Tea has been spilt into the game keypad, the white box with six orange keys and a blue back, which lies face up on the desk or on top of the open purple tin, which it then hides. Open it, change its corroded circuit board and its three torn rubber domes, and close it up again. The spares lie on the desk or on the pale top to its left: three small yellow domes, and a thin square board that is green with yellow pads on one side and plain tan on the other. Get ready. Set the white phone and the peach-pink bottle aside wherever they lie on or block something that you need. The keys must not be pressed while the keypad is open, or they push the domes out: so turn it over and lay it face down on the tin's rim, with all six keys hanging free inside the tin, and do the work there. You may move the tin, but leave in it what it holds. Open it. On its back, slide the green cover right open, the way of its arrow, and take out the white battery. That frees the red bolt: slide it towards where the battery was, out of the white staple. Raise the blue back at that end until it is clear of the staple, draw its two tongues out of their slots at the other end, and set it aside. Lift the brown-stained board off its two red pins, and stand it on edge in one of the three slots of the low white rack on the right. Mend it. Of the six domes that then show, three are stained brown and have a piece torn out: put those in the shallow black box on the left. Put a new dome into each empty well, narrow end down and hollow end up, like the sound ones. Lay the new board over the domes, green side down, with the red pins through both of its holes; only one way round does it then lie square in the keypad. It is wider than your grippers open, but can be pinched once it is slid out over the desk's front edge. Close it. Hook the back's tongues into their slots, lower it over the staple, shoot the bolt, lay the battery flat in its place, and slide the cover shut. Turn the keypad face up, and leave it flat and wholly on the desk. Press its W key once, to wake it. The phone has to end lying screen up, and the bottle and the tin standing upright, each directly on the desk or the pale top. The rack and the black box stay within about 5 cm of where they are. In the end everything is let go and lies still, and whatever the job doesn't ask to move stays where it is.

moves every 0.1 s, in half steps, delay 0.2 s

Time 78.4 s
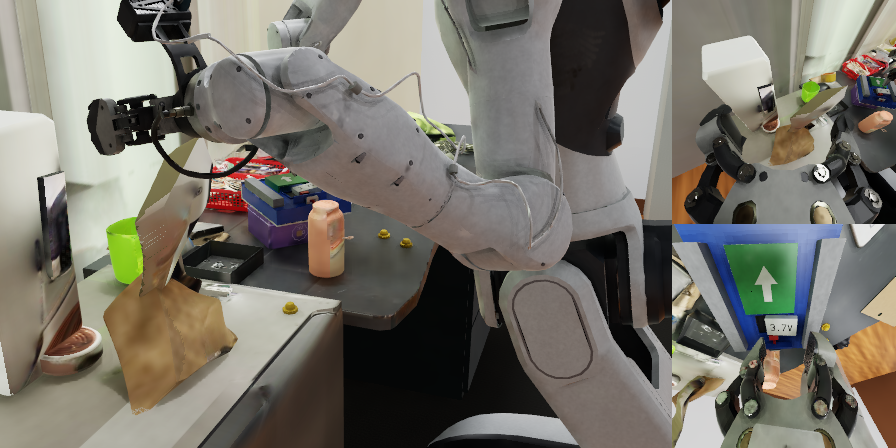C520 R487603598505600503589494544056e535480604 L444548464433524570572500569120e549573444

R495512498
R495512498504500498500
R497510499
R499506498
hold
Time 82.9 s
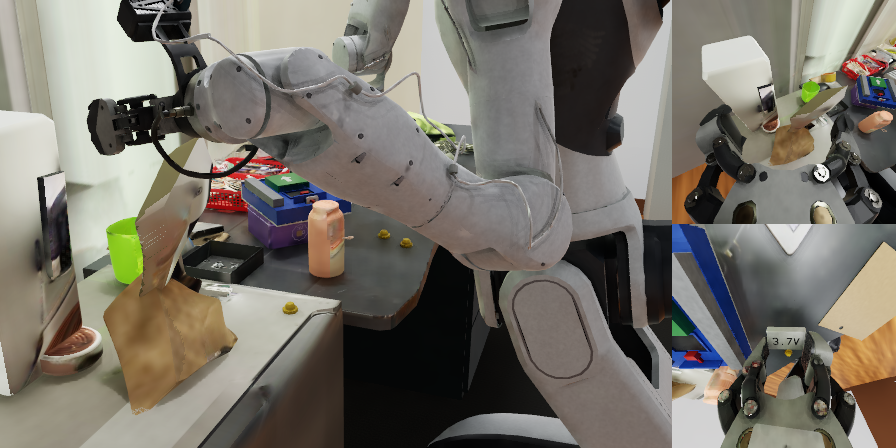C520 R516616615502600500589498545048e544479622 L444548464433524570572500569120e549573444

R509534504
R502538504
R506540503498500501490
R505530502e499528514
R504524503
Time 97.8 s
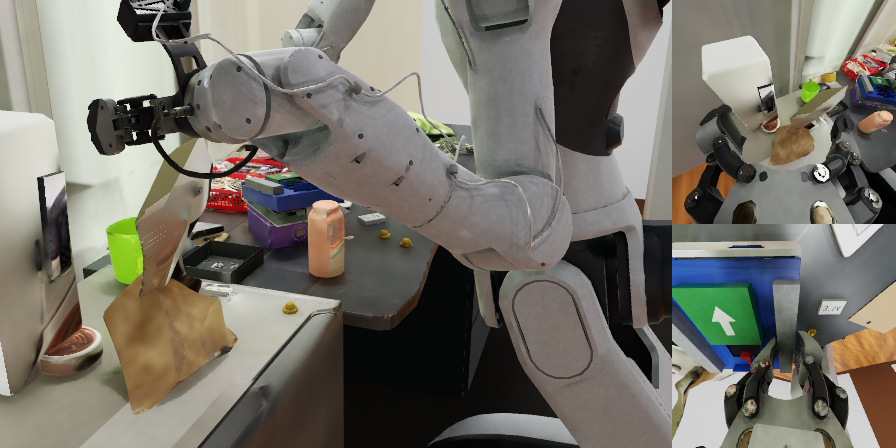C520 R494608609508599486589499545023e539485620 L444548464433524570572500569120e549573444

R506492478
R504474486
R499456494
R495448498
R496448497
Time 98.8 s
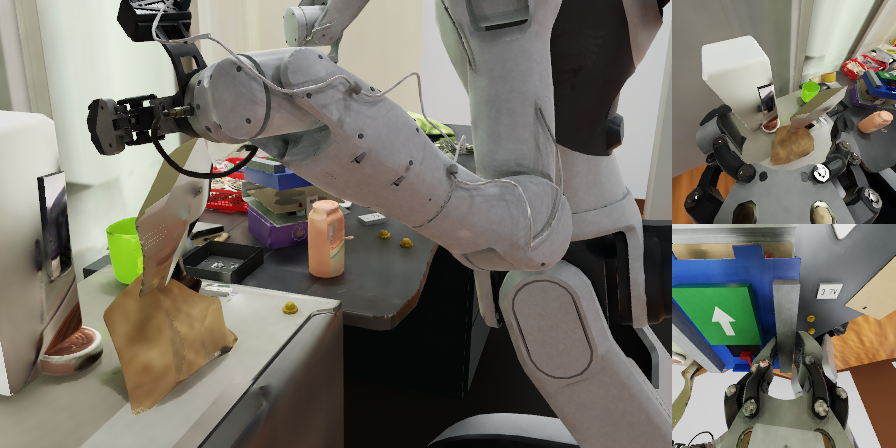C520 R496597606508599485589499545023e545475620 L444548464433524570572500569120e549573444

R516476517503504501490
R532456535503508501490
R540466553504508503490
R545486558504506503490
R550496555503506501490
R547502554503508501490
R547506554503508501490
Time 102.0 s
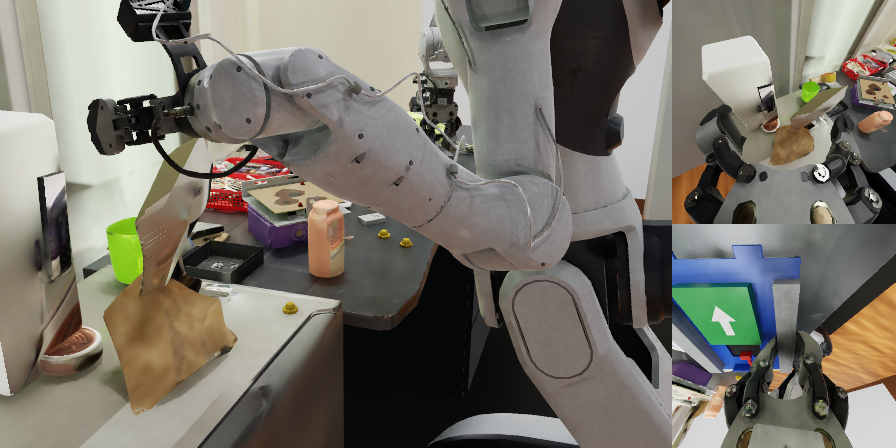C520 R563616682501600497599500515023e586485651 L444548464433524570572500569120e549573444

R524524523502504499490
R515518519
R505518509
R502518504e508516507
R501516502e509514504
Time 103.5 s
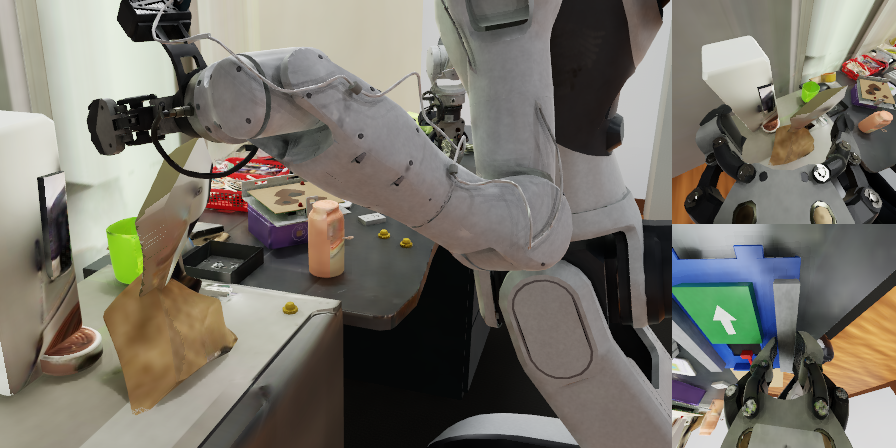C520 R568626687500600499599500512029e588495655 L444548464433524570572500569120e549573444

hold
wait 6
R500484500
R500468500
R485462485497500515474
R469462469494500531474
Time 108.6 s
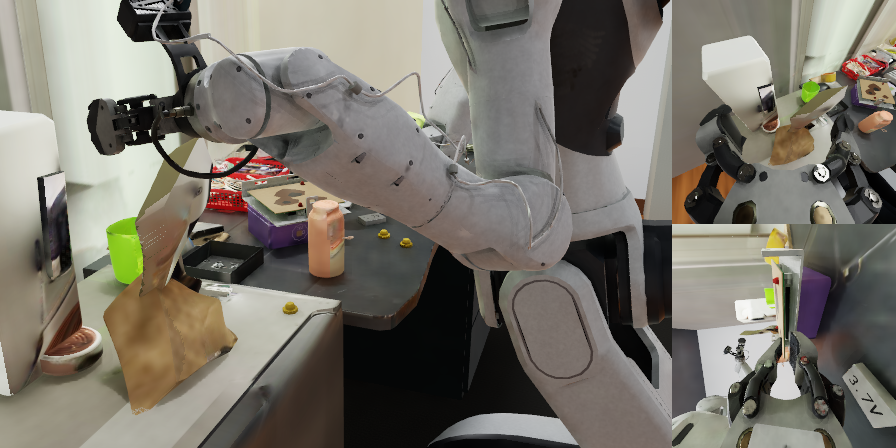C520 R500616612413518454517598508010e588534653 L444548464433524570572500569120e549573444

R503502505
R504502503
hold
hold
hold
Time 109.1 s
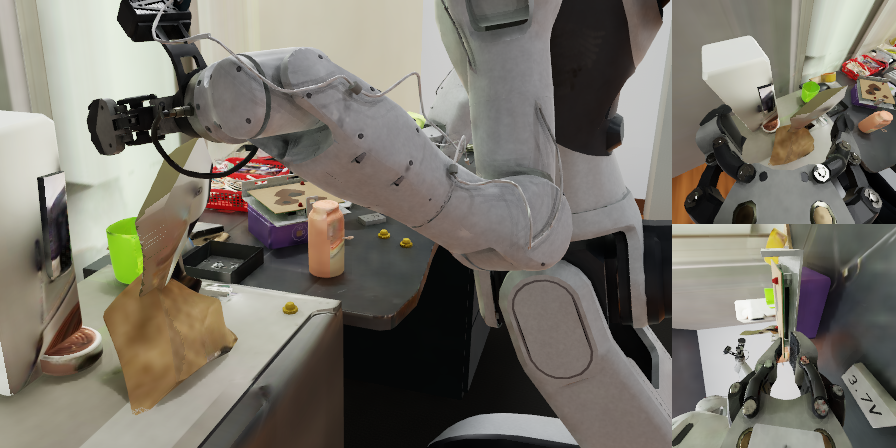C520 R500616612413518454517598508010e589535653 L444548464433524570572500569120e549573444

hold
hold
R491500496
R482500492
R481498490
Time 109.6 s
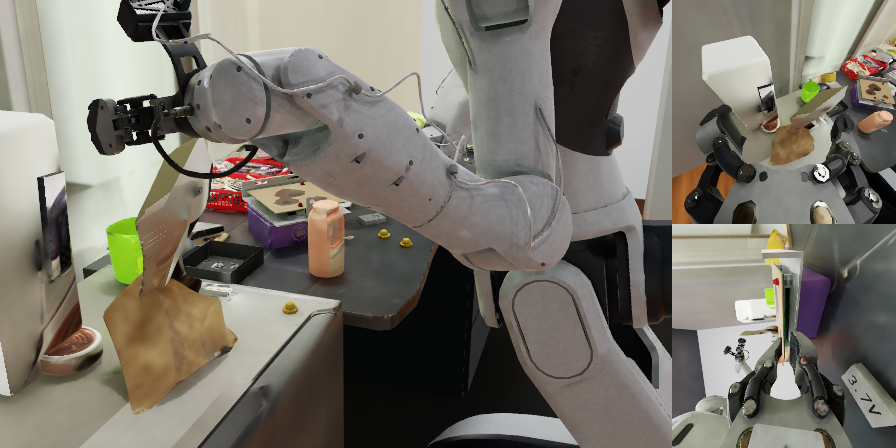C520 R500616612413518454517598508010e590535653 L444548464433524570572500569120e549573444

R488498495e512514496
R489500497e516516496
R490500499
R489500497501500502500
R488500495
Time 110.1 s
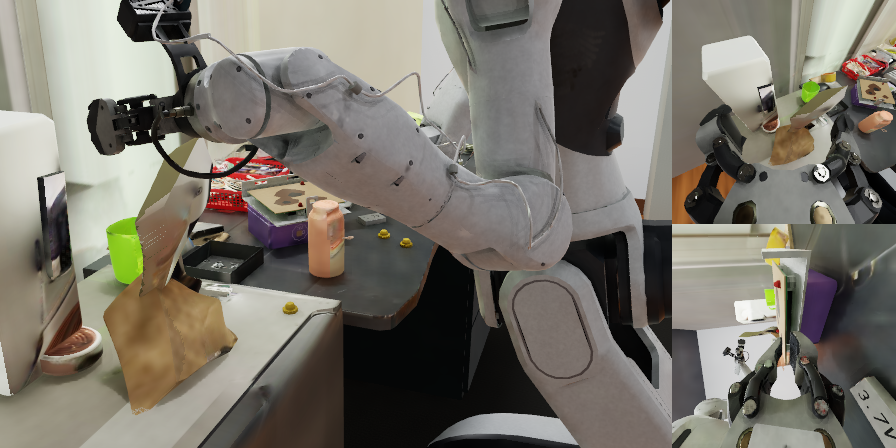C520 R497616611413518454517598508010e590537652 L444548464433524570572500569120e549573444

R488500495
R491500496e512512496
R496500500e514512497
hold
hold
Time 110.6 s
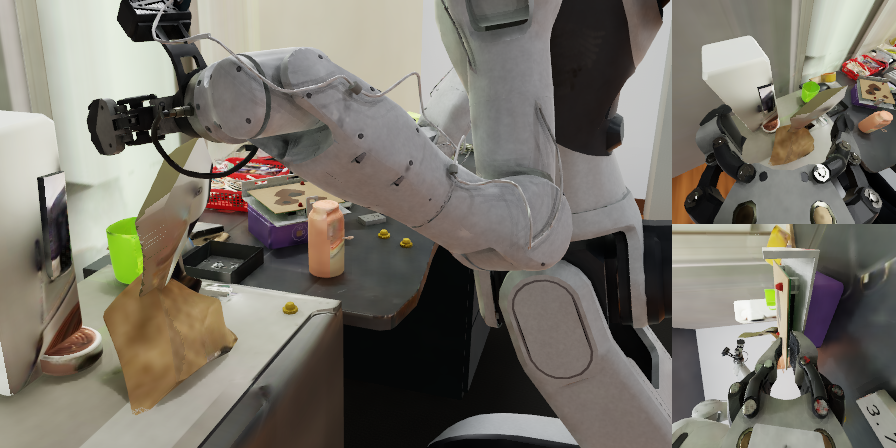C520 R494615609413518454515598508010e590539652 L444548464433524570572500569120e549573444

hold
R500498500494500510491
R500496500489500522491
R502500499490500519500
R502498499491500516500e515544478
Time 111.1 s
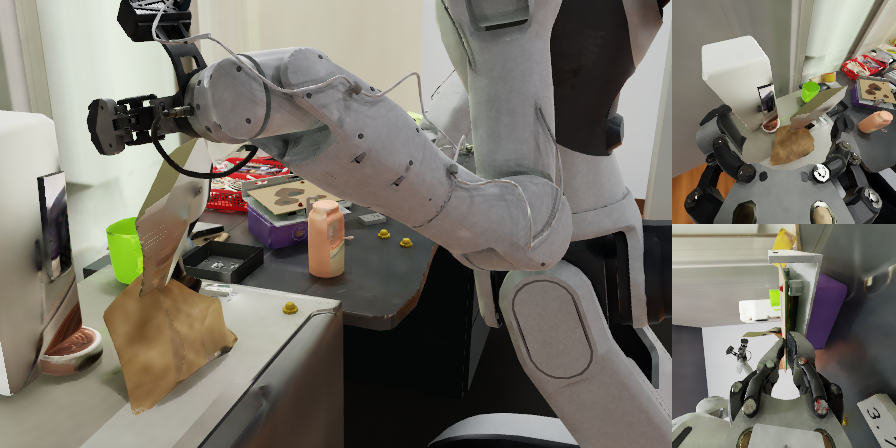C520 R494614610412511454509599505003e591540651 L444548464433524570572500569120e549573444

R499464498494500510500e541514496
R501436502
R499448503
R497476499
R499494498
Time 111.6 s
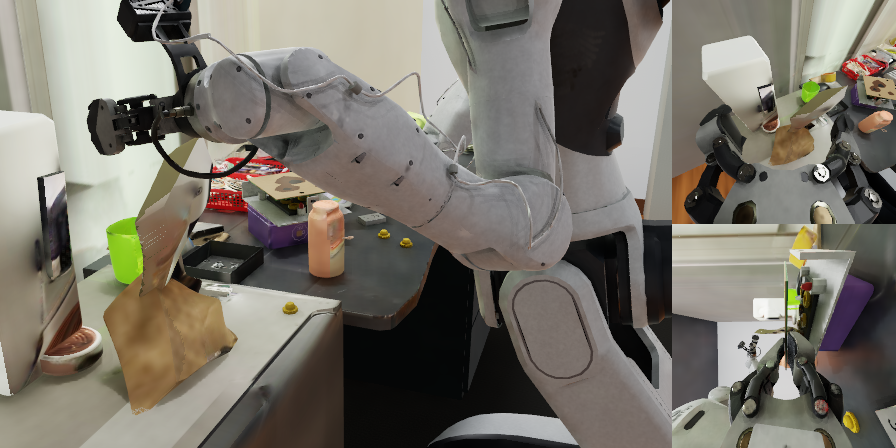C520 R495606610412500453500600500003e595544650 L444548464433524570572500569120e549573444

hold
hold
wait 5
R510476519511490494498
R522450536521478489498
R520438558523478492498
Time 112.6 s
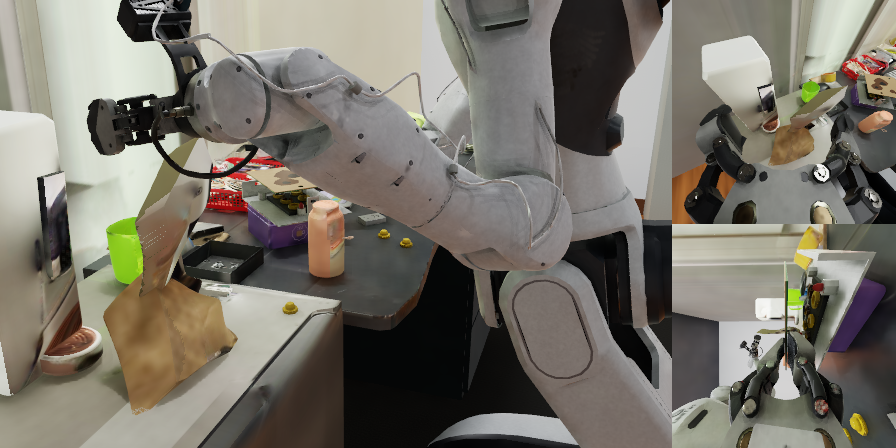C520 R495606609413502451502600501003e596541651 L444548464433524570572500569120e549573444

R518444558519478494498
R516456559519478494498
R515462565521480493498
R512466569524484489498e523478501
R510468569525486487498
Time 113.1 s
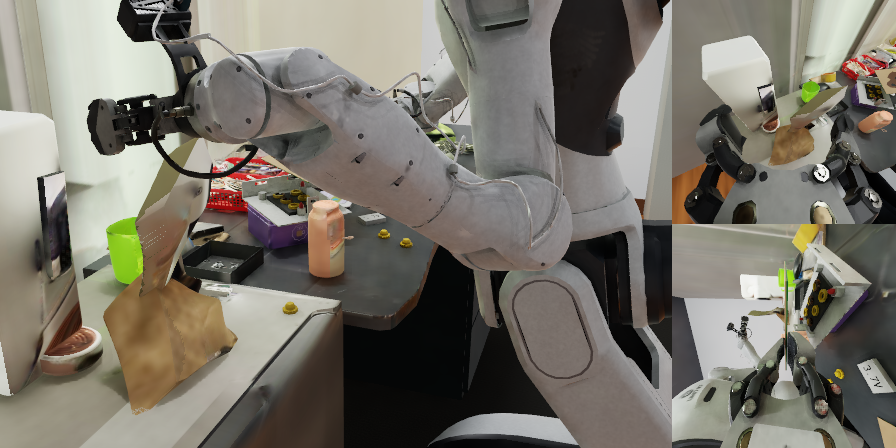C520 R502594621426520435508597521003e605528655 L444548464433524570572500569120e549573444

R510472569526486486498
R509476572527484483498
R503476573528484485498
R501478572528484485498
R501482570529486482498
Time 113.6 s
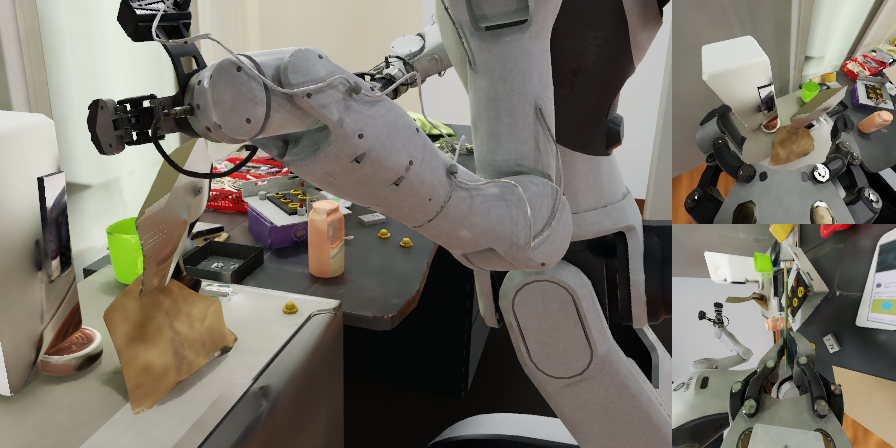C520 R506588640444549433518586547003e606523655 L444548464433524570572500569120e549573444

R499484569529490482498
R497488565528492480498
R496490564530494479498
R496492559530494479498
R495494557530492479498
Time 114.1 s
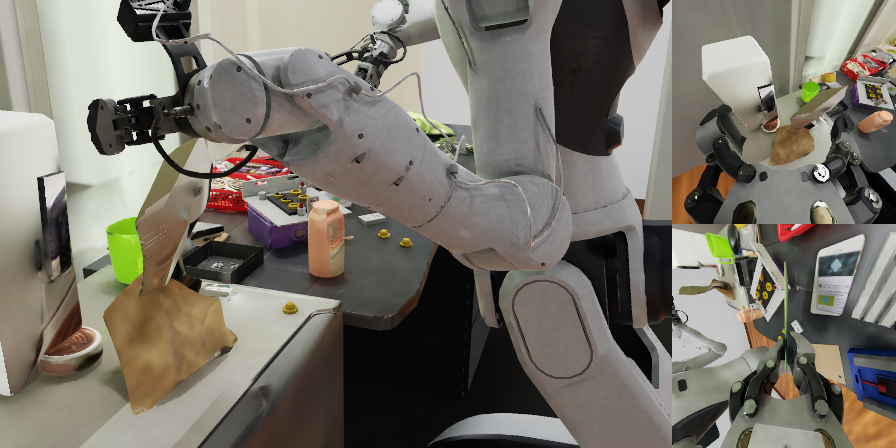C520 R508586655462573443526568569003e599521656 L444548464433524570572500569120e549573444

R496500556530494479498
R495500555530496479498
R497504554529500478498
R493504547526504481498
R496502530517504489498
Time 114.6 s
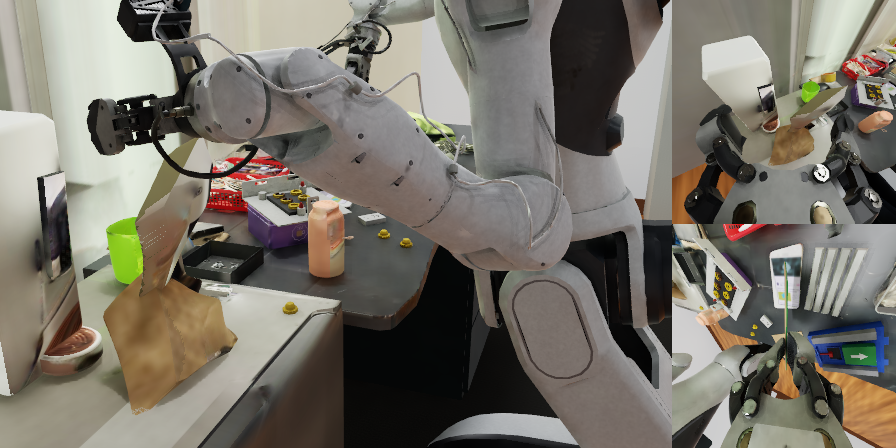C520 R507587672483593467534537587003e588518656 L444548464433524570572500569120e549573444

R499504523515502490498
R500508525518504488498
R498506522517502489498
R498504517513502491498
R499506514511502492498
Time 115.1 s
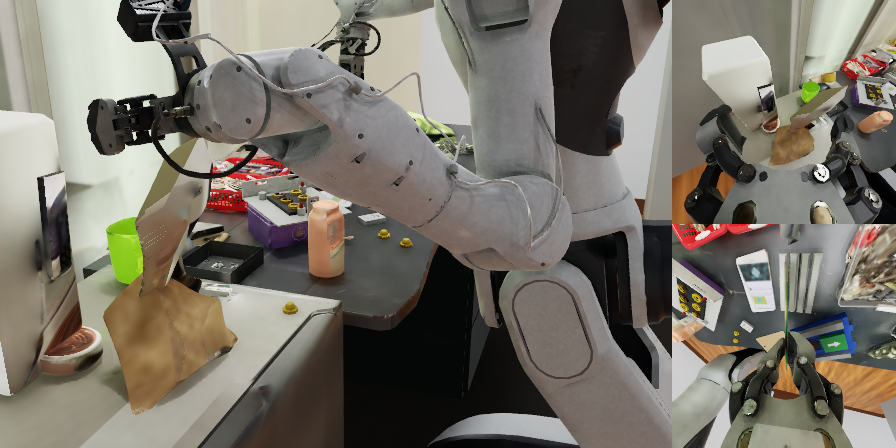C520 R507588678492598482539520590003e583516656 L444548464433524570572500569120e549573444

R499508512512502493498e486480499
R499508510514502492498e487478498
R502506512513500491498
R499506510512500493498
R499506507509502495498
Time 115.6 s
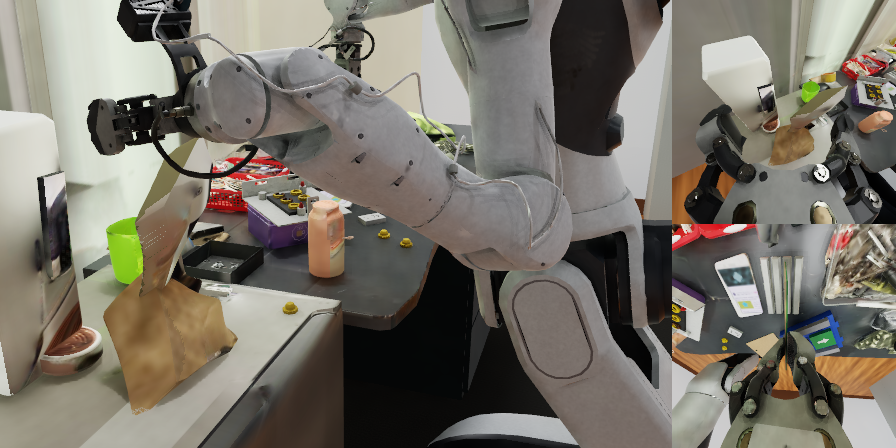C520 R507590682499600494541506591003e579514655 L444548464433524570572500569120e549573444

hold
Re495490498
Re497490499
hold
hold
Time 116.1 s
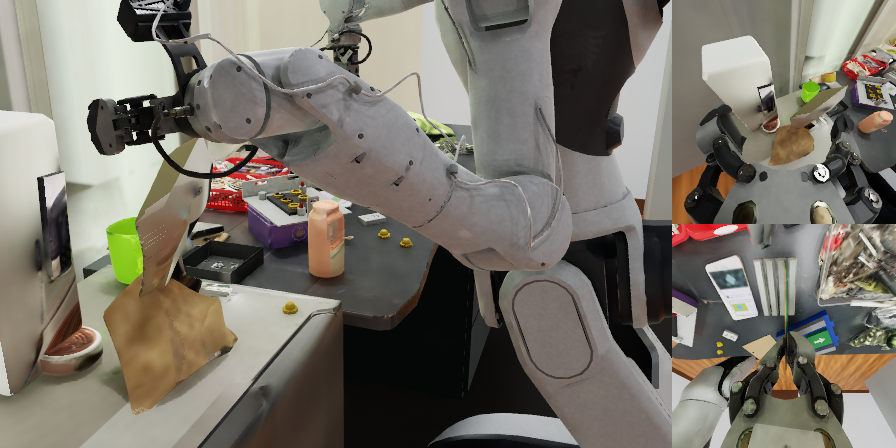C520 R506591683501600498542501591003e577513655 L444548464433524570572500569120e549573444

hold
hold
hold
hold
hold
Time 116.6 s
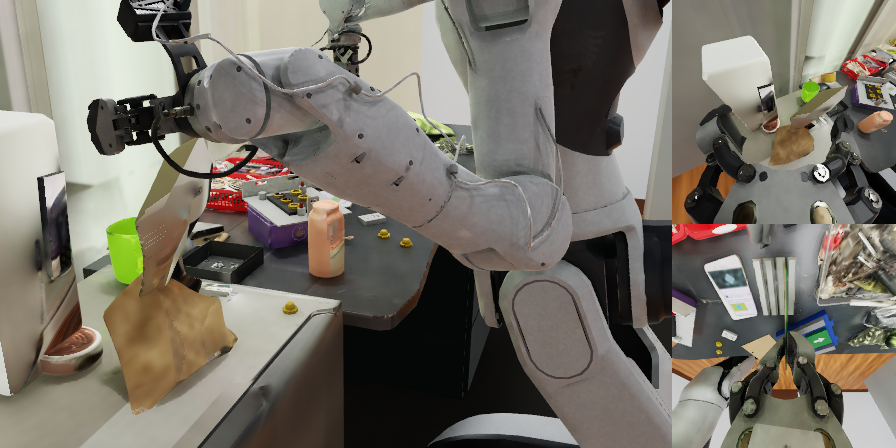C520 R506591683502600498542501591003e577512655 L444548464433524570572500569120e549573444

R500510500
R502522499
R503528496
R503530496
R503518496
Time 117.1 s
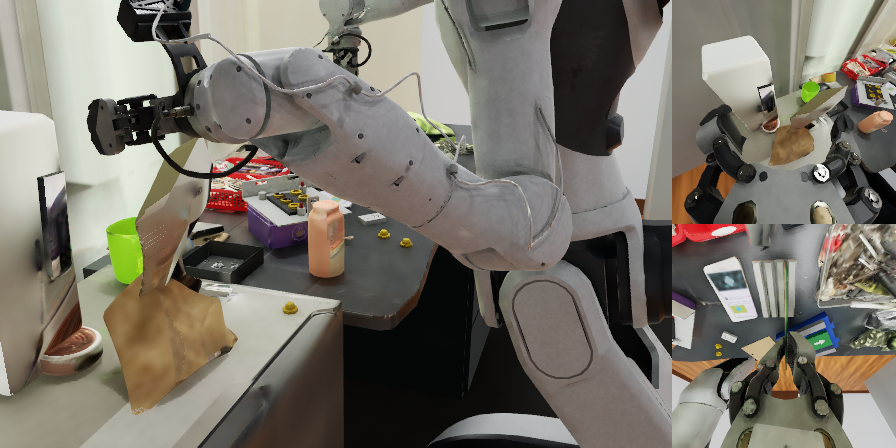C520 R506593683501600499542501591003e577513654 L444548464433524570572500569120e549573444

R505514502496500500498
R504512507492500502498e495494498
R503510505e495492498
R504506507498500501498
R504506507495500503498
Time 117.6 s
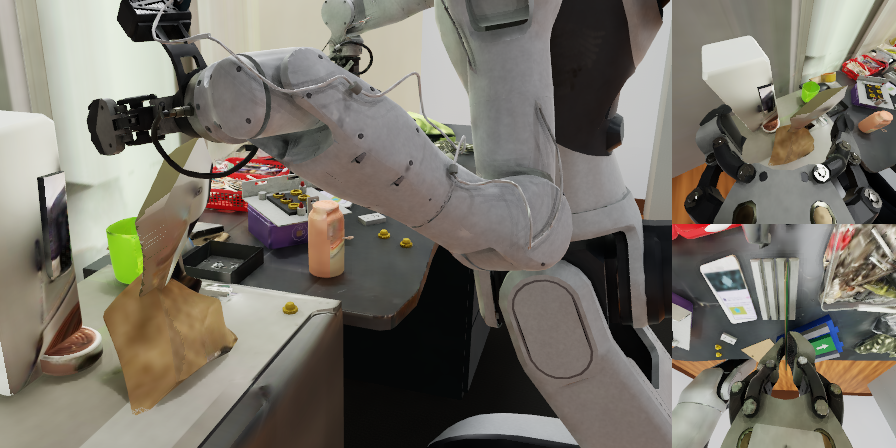C520 R507598683501600495542504591003e576514654 L444548464433524570572500569120e549573444

R506508506495500503498
R506510506495502503498
R504510507495500503498
R505510509494500501498
R504508503496500500520
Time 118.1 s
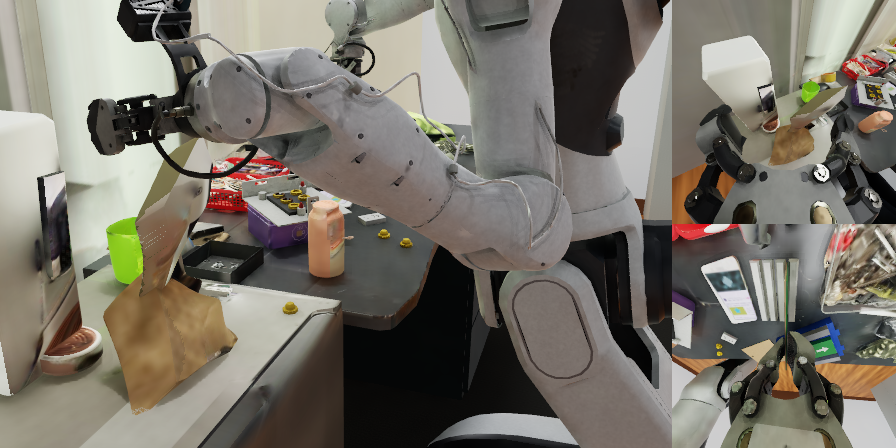C520 R507599685498600491542509590003e575514654 L444548464433524570572500569120e549573444

R504508500499500498520e497494499
R504504498500500500515e497492499
hold
hold
hold
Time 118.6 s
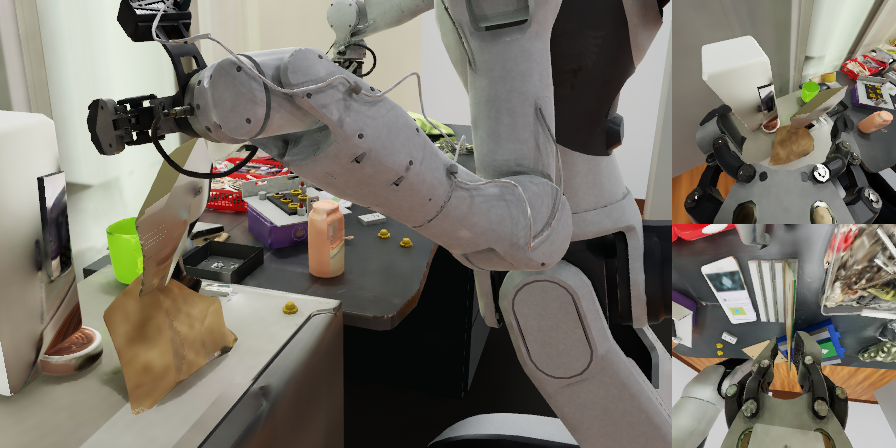C520 R508600685497599489542511590022e574514654 L444548464433524570572500569120e549573444

hold
hold
hold
hold
hold
hold
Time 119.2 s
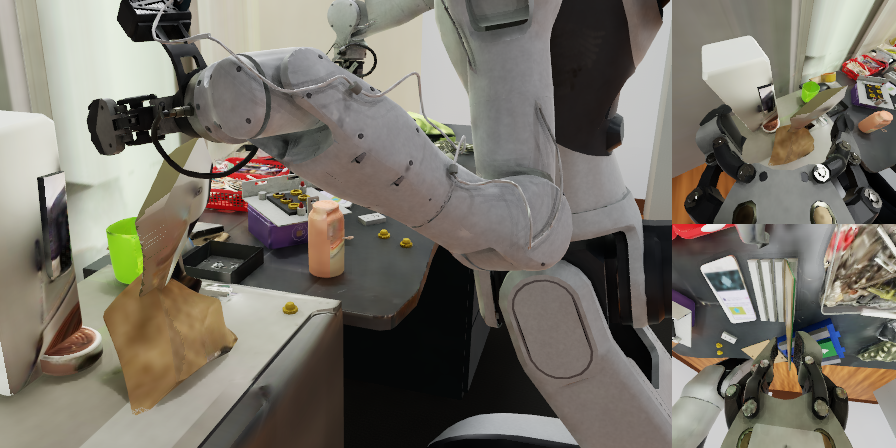C520 R508600685497599489542511590022e575513654 L444548464433524570572500569120e550571442

R499472503 L522498502494506485460
R501444506 L541496505489512472460
R487456480502508499500 L544510510485514472460e532438403
R474484448504516498500 L538524516486512478460e539440420
R472496431502512499500 L538532520488512477460
R476500434502512499509 L537530523491512480470
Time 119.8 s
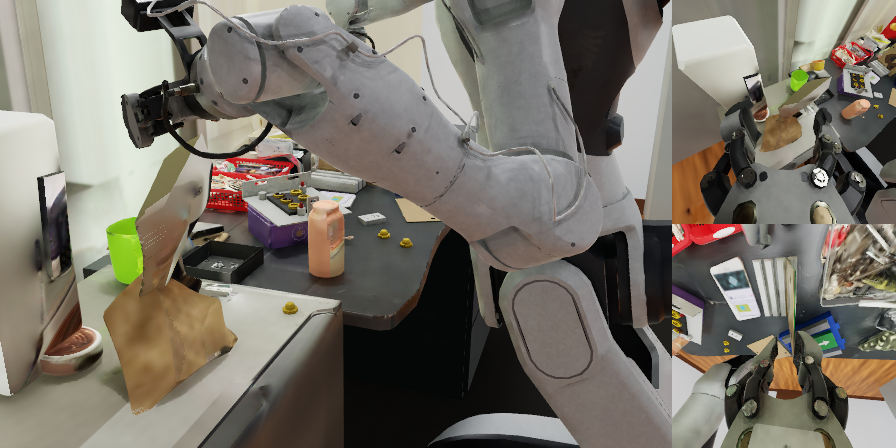C520 R507593683498599490547510588022e576511654 L451548465443538573576492564069e553564430

R476506434502512499509 L533532523492510481486e519454456
R475508432500510500506 L531532524492510481500e521444450
R472508431500510500500 L536536524490512481500
R474510430502510499500 L534536525490512482500
R474510430502508499500 L529534525491510484500e504452466
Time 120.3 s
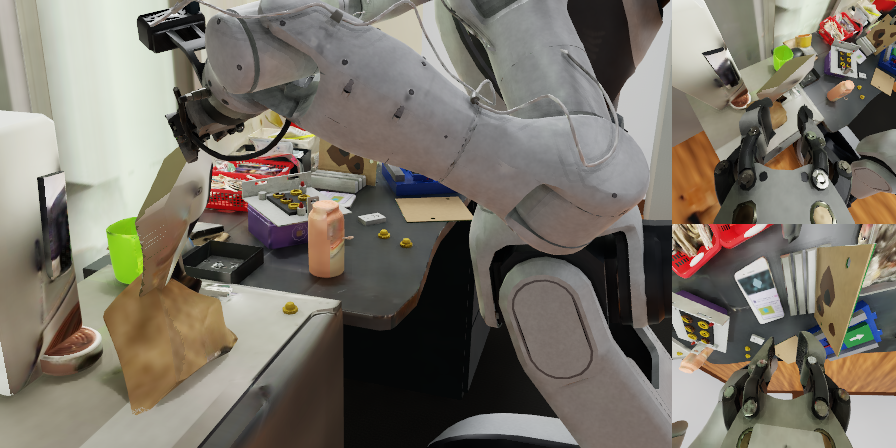C520 R500594666498600492559508581031e576510654 L460556471458553574580483557032e557553418

R474512430502508499500 L532540530489512483500e501442461
R474514430502510499500 L541552534485516481500
R475514429501510497500 L542552536485516481500
R475514429501510497500 L539554538486514483500e480458475
R474514430500510500500 L537554539487516484500e472454474
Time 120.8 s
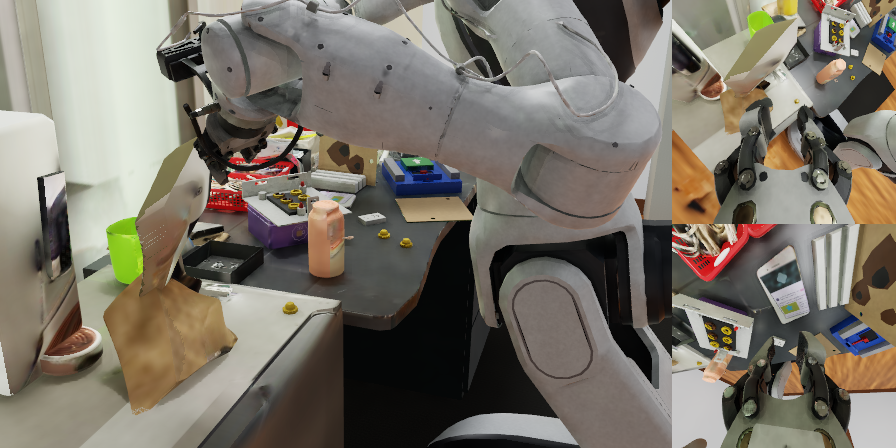C520 R494597649498600495568505574031e571511652 L469566479475565572583476550032e556543411

R475514432500510500500 L540556535487516484500
R475516432502510499500 L535556536486516487500
R474516427501510497500 L533556539485516490500
R476514434501508497500 L530554538486516491500
R474510448506510499500 L529556537485516494500
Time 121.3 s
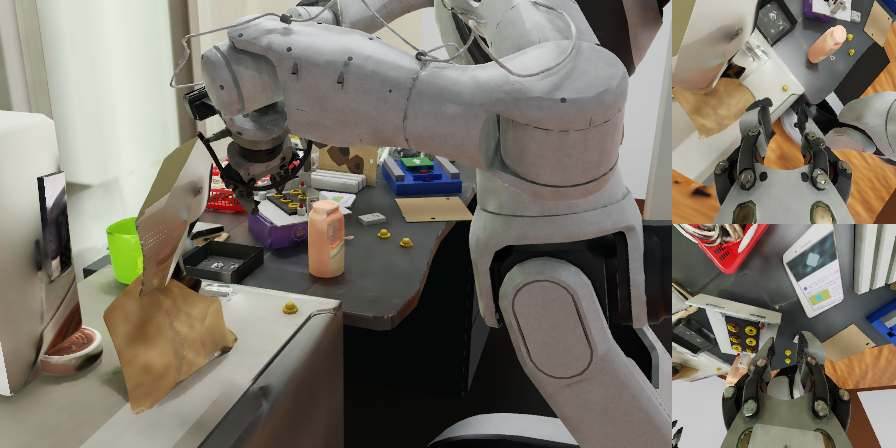C520 R487602629499600494577505564031e561512647 L478581489494576564586471542032e546534407

R475514445506512499500e442458452 L524560537484516495500
R476514443506510499500 L524558537484516495500e420454500
R474516444506510499500 L520560532483516498500
R474518439504512498500 L515564528482516501500
R476520438504512498500 L511562528481516503500
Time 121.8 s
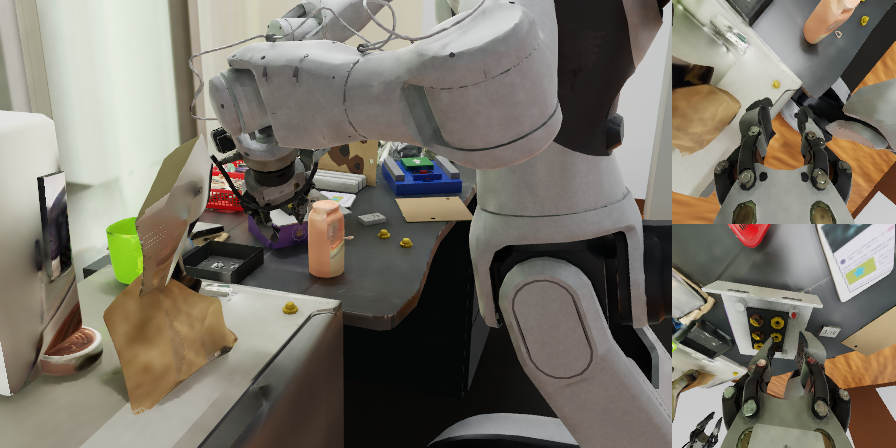C520 R480605613499600498583502555031e547504636 L484596498505585553590473534032e531530408

R478526442504514498500 L504560532481514506500
R479532443504516498500 L500558538484514509500
R487522468502508499500 L501532527494508506500
R497508490 L497528520494506506500
Re488472477 L491540512487508509500
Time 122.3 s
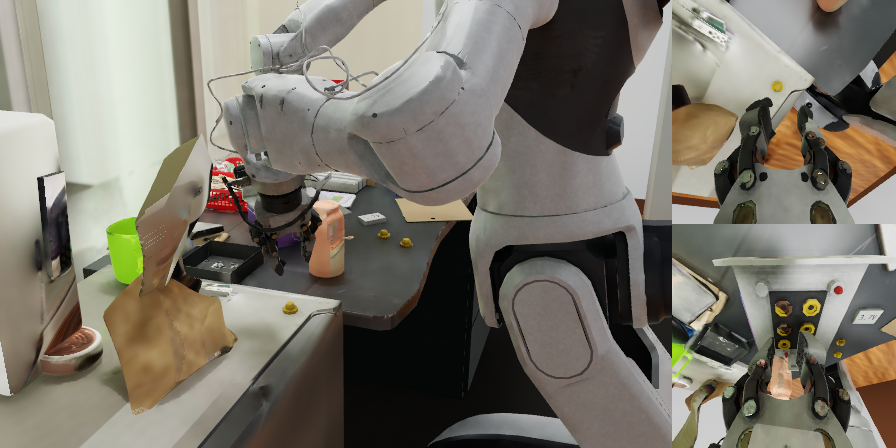C520 R475610600501600500589499545031e537505626 L485610504506592539595482527032e522539415

Re486466469 L497540515488508507500
R496496509 L497522511493504504500
R497498504 L497518506494504506500
R497500495e488476474 L495522503493504508500e485502510
Re485468465 L497520504494504506500e482498510
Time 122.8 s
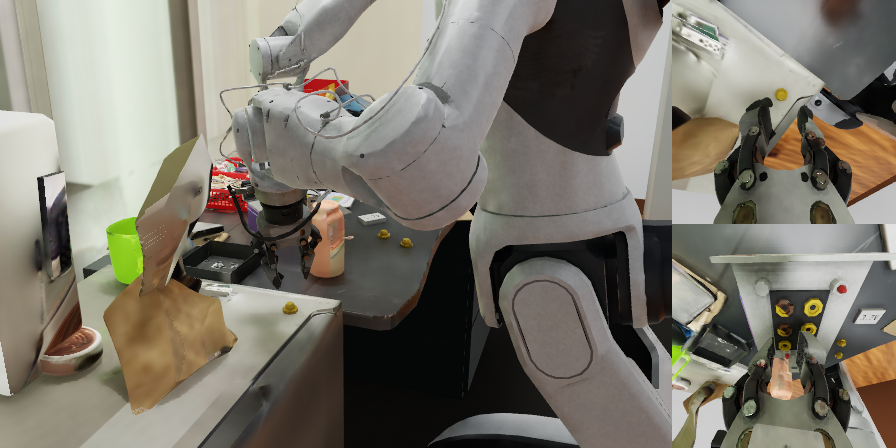C520 R475611600501600500589499545031e535502622 L483619506501596529597492522032e520547421

R498496508 L496516500491504505500
R497496504 L496514500493502504500
L497512504496502505500
Re487474464 L498512501496502505500
Re487472459 L499512503497502504500e487496505
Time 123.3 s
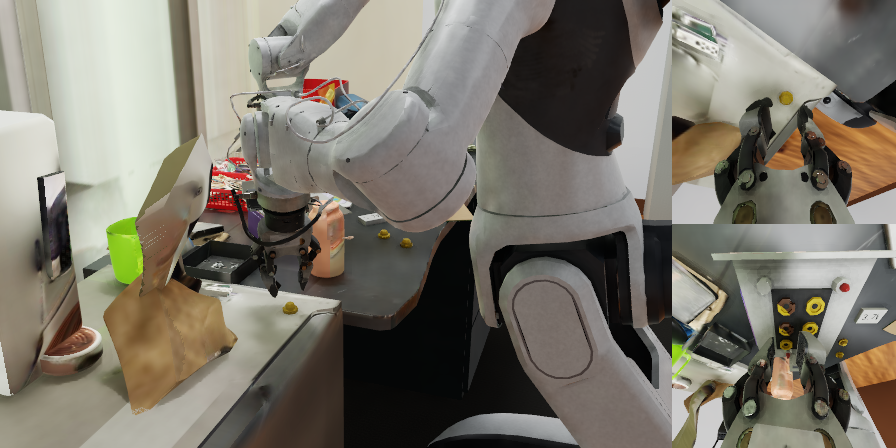C520 R475611600501600500589499545031e534499619 L482622507498597524598497520032e518548423

R499498510 L498512501496502502500e486494503
L496506497
hold
hold
hold
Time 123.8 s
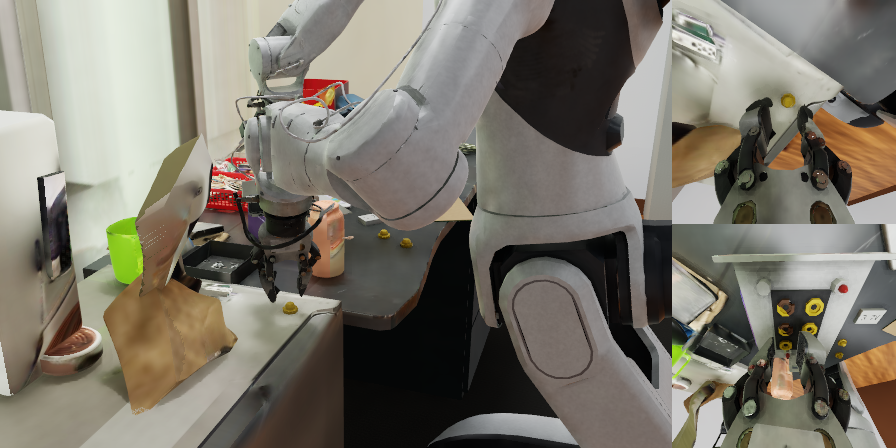C520 R475611600501600500589499545031e533496615 L482625507496598521598500519032e516548424

hold
hold
hold
hold
R499508498 L504512498500492500500
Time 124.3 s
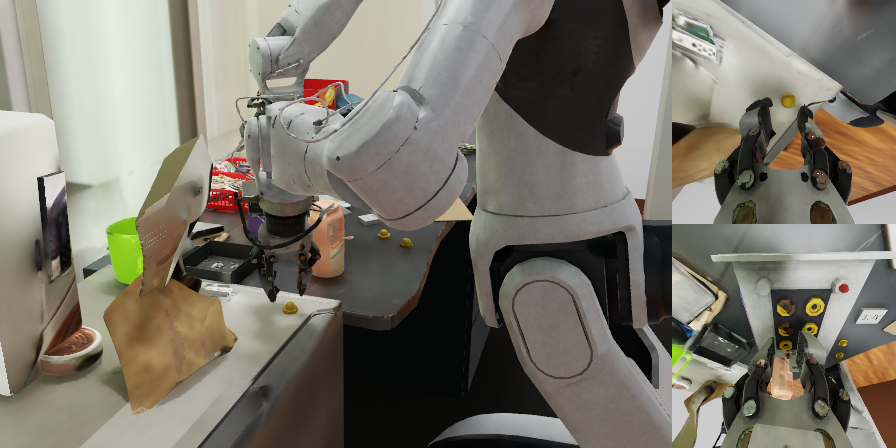C520 R475611600501600500589499545031e532496614 L482625507496598521598500519032e516549424

R499514498 L506520499500488500500
R504518498 L512522498500488500500
R503516501e492500481 L510518497500490500500
R503512501e493494479 L508512498
R502508504 L504512500
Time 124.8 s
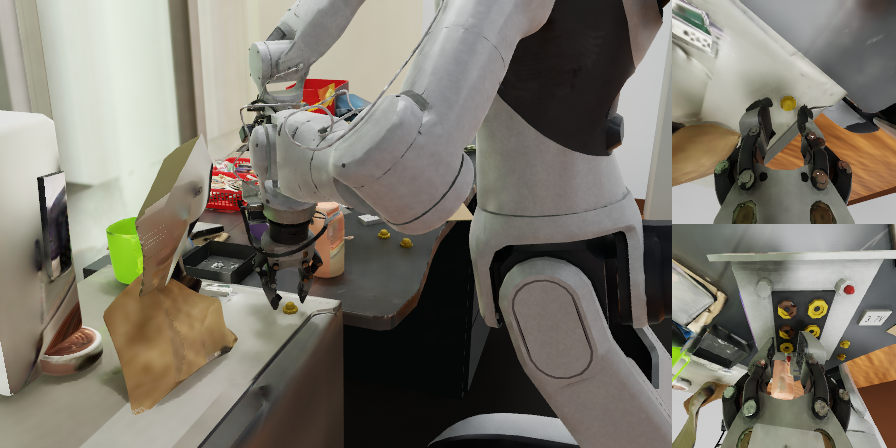C520 R475613599501600499589500545031e532497614 L483628506493598521596501526032e518550425

R499510503 L503512501
R500514500 L503514501e494496501
R502512499 L501510502e491494500
R503508501e494496485 L498506496
R502508499e494496481 L499506498
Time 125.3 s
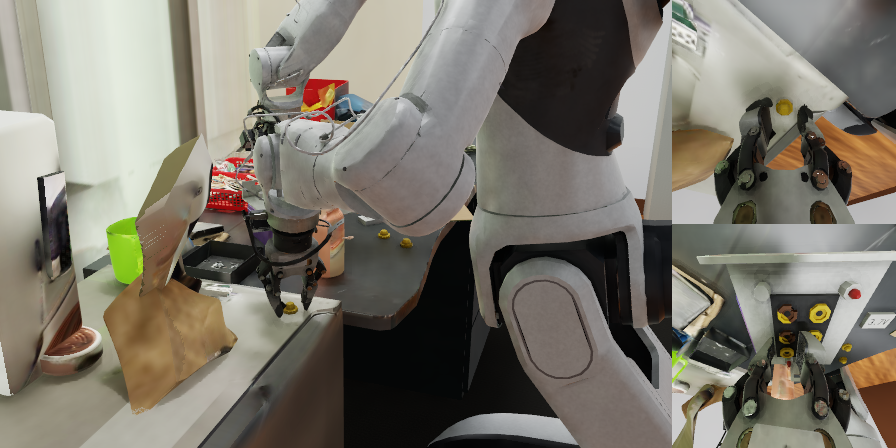C520 R475616600501600500589500545031e530498611 L484631507494598521596500527032e518550425

R502504504503500501492 L499504498500498500492
R501502502500500500492 L500502500500498500492
R503500501500500500484 L502502499500500500484
R501500502500500500485 L502502499500500500485
R501502502500500500487 L501500497500500500487
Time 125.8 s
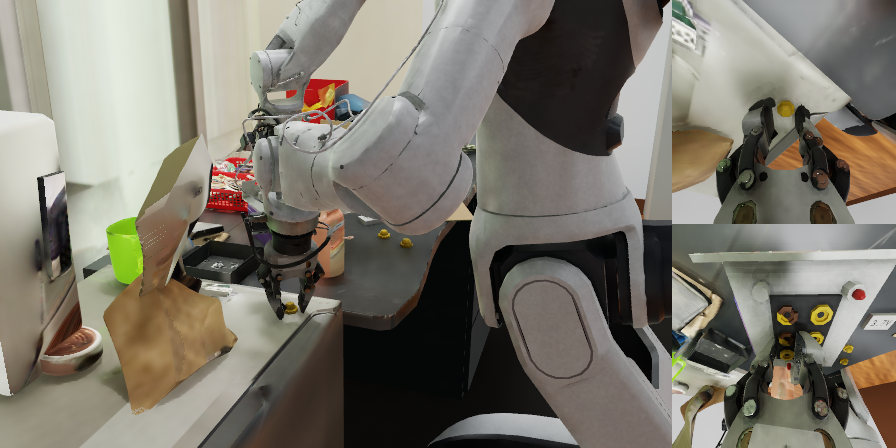C520 R475617599500600500589500545023e530497609 L483632507493598521596501528023e517550425

R501502502500500500492 L501500497500500500492
R501502502500500500492 L502502499500500500492
R500500500500500500492 L502500499500500500492
hold
hold
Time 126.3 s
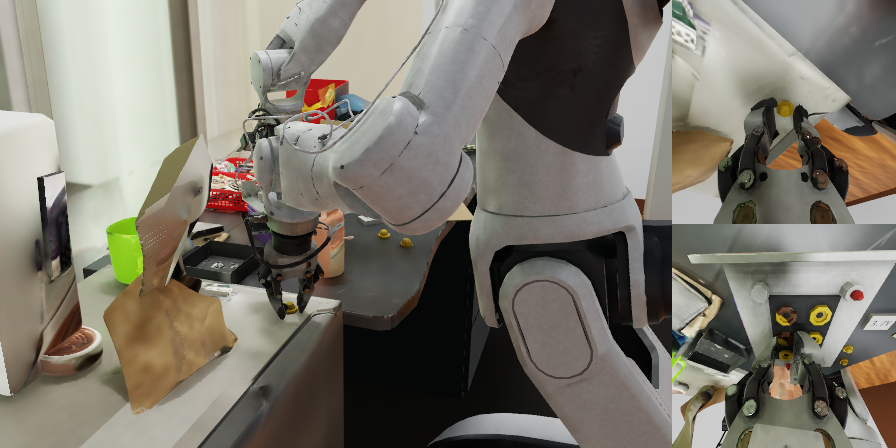C520 R475617599500600499589500545021e530496609 L483632507493598521596501528021e518549424

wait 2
R500486500 L500486500
R500472500 L500470500
R488456482499492507490 L497462506513504502490
R476446463499486514490 L495460512527508504490
R478454464500486513490 L499472503522508504490
R473468458500488513490 L500474504520506503490
R466478446500486513490 L502468512524508503490
